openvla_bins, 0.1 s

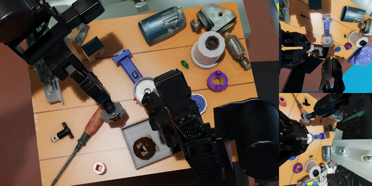R 39 3 870, -27 -39 88, 90 -42 9, 8. L -86 -2 878, 48 51 71, 42 58 -70, 7. Camera 1016, 0 -19 -98

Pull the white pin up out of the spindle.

133 125 132 115 134 131 0 128 128 128 128 128 128 0
